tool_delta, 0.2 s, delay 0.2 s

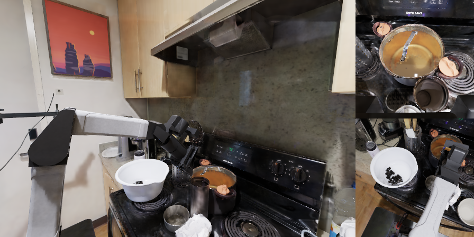R 36 300 551, 55 68 49, 66 0 -75, 36. Camera 530, 0 14 99, 100 1 0

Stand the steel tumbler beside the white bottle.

R500501532500501500499
